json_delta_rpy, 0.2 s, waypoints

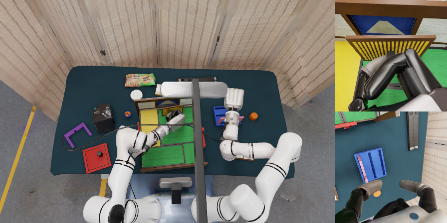R 486 -271 298, 41 -12 -90, 90 -10 43, 29, tips 14 94 121, 4 122 150, -8 77 94, -25 82 77, -43 75 77. L 479 -12 149, 66 13 -74, 16 -99 -3, 13, tips 17 97 112, 44 110 139, 34 76 79, 51 74 70, 61 80 51. Camera 15 45 1238, 40 -2 -92, -3 -100 1

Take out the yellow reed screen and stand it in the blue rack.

{"right": {"position": {"x": 7.7, "y": 26.6, "z": 4.1}, "rotation": {"roll": 11.7, "pitch": 5.6, "yaw": -5.0}, "grip": 0.26, "thumb": {"thumb_x": 0.0, "thumb_y": -0.3, "thumb_z": 0.5}, "index": {"index_x": 0.0, "index_y": 0.6, "index_z": 0.2}}, "left": {"position": {"x": 14.3, "y": -24.4, "z": 55.4}, "rotation": {"roll": -0.5, "pitch": 2.8, "yaw": 4.6}, "grip": 0.00, "thumb": {"thumb_x": 0.1, "thumb_y": 0.0, "thumb_z": 0.1}, "middle": {"middle_x": 0.0, "middle_y": 0.0, "middle_z": -0.1}}}
